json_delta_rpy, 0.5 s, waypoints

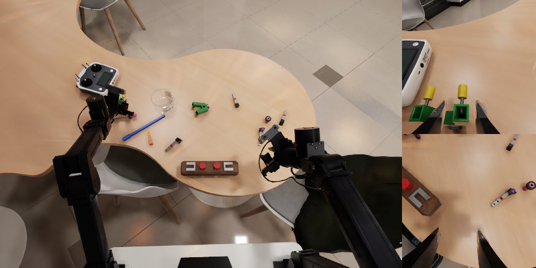R 350 -222 169, 48 37 -79, 60 -80 -1, 42. L 670 350 62, 87 -15 -48, -28 -93 -23, 34. Camera 48 6 877, 48 -1 -88, -3 -100 -1

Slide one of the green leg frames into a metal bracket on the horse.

{"right": {"rotation": {"roll": 0.0, "pitch": -0.1, "yaw": 0.0}, "grip": 0.49}, "left": {"position": {"x": -0.8, "y": -1.1, "z": -1.2}, "rotation": {"roll": -0.2, "pitch": 0.3, "yaw": -0.3}, "grip": 0.35}}
